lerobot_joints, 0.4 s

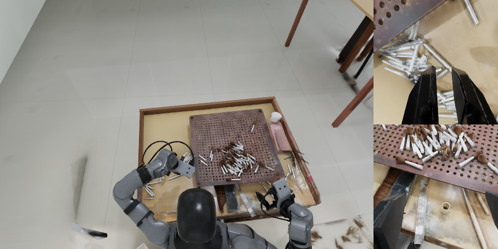R joints 38 -63 -98 -35 72 80 52, 169 -272 160, 73 33 -60, 41 -91 -1, 80. L joints -120 69 -91 -17 -36 30 -69, 269 72 100, 8 -28 -96, -88 44 -20, 15. Camera -111 25 1011, 57 2 -82, 1 -100 -2
{"right_j1.pos": 38.3, "right_j2.pos": -63.4, "right_j3.pos": -97.8, "right_j4.pos": -34.7, "right_j5.pos": 71.6, "right_j6.pos": 80.0, "right_j7.pos": 51.9, "right_grip.pos": 100, "left_j1.pos": -120.4, "left_j2.pos": 68.6, "left_j3.pos": -90.7, "left_j4.pos": -17.0, "left_j5.pos": -35.8, "left_j6.pos": 29.8, "left_j7.pos": -69.4, "left_grip.pos": 19}

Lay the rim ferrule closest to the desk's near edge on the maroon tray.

{"right_j1.pos": 38.3, "right_j2.pos": -63.4, "right_j3.pos": -97.8, "right_j4.pos": -34.7, "right_j5.pos": 71.6, "right_j6.pos": 80.0, "right_j7.pos": 51.9, "right_grip.pos": 100, "left_j1.pos": -121.9, "left_j2.pos": 79.8, "left_j3.pos": -92.5, "left_j4.pos": -29.8, "left_j5.pos": -34.6, "left_j6.pos": 39.6, "left_j7.pos": -71.8, "left_grip.pos": 20}
